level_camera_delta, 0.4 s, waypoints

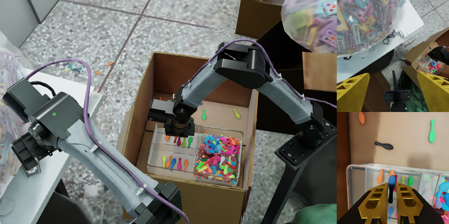R 33 1213 822, -4 95 32, 100 6 -7, 12. L -261 792 504, -28 89 37, 78 -2 63, 93. Camera 1094, 0 80 60, 100 0 0

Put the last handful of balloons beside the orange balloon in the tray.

R483508501499499506488 L500500500500500500500
